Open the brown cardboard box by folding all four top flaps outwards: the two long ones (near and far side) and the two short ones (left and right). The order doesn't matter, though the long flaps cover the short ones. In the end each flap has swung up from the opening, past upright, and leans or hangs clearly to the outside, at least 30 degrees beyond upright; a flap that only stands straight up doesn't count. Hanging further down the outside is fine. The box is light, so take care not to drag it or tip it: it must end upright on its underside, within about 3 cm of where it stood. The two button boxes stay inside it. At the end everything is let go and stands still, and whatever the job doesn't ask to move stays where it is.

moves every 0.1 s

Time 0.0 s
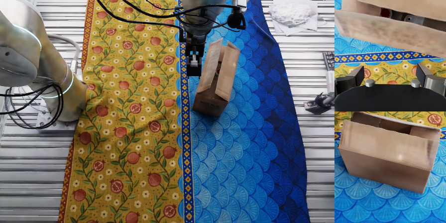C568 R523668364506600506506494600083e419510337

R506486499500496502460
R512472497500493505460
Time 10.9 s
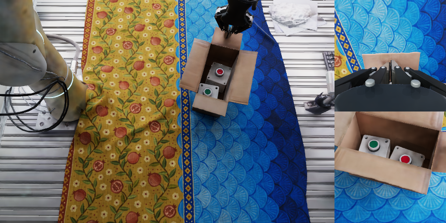C568 R552668390499600500404499527001e453518348

R502499500
R502499500
R502499500
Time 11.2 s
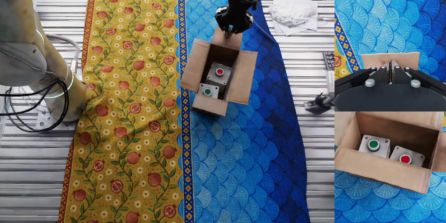C568 R553668390499600500404499527001e453518348

hold
hold
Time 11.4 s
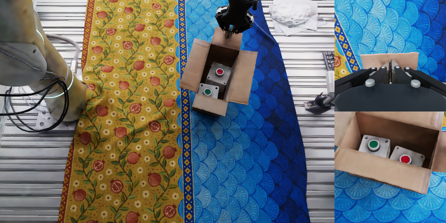C568 R553668390499600500404500527001e453518348

hold
R500491500
R500482500
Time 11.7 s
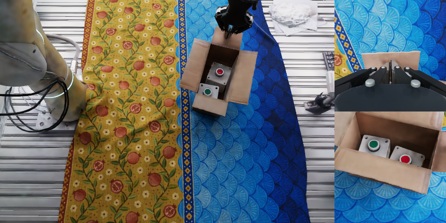C568 R552667389498600499404499528001e453518348

R503468502501500499540
R504460503501500498540
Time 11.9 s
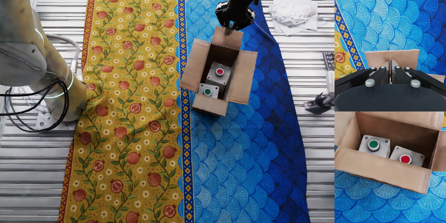C568 R552661389498600499404499528007e450517347

R505460503501500498540
R504463504501500498540
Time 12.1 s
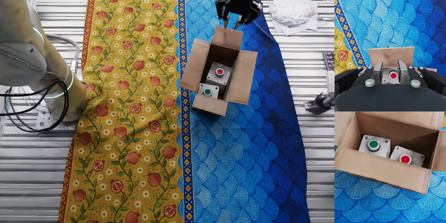C568 R552654389499600499404499528030e447516346

R503470503501500499540
R503475503501500499540
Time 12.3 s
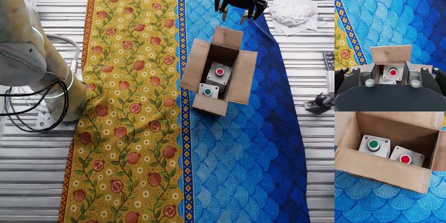C568 R552649389499600499404499528053e445515346

R503484502501500499536
R502489502501500499524
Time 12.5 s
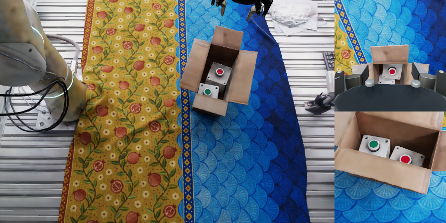C568 R553647390500600500404500528077e445515345

R500495501500500500513
R500497501
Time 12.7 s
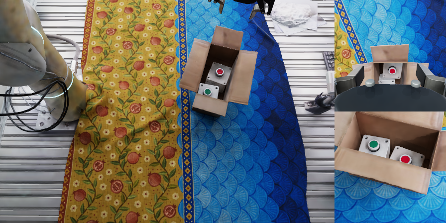C568 R553646390500600500404500528083e444515345

R500499502
hold
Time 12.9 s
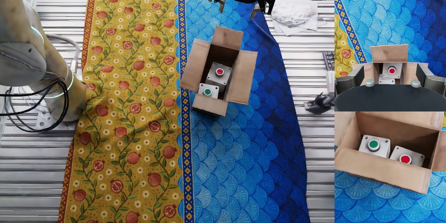C568 R553646390500600500404500528083e444515345

hold
hold
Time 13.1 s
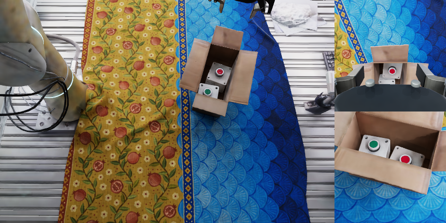C568 R553646390500600500404500528083e444515345

hold
hold
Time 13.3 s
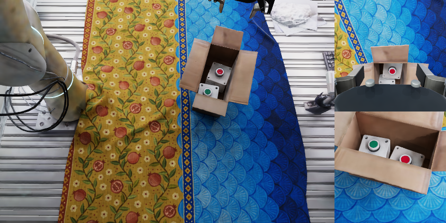C568 R553646390500600500404500528083e444515345

hold
hold
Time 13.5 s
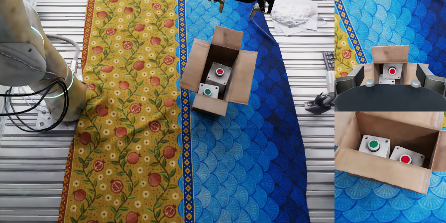C568 R553646390500600500404500528083e444515345

hold
hold
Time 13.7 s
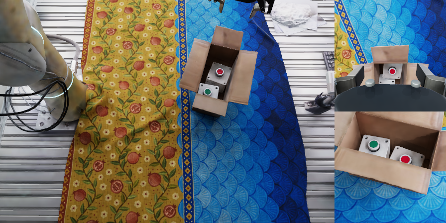C568 R553646390500600500404500528083e444515345

hold
hold
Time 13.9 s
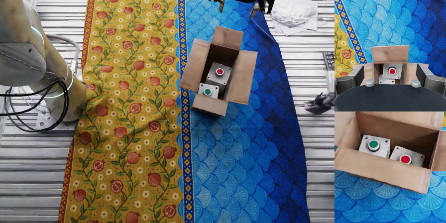C568 R553646390500600500404500528083e444515345

hold
hold
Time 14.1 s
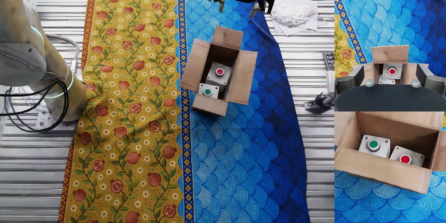C568 R553646390500600500404500528083e444515345

hold
hold
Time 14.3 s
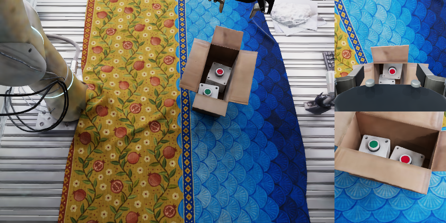C568 R553646390500600500404500528083e444515345

done
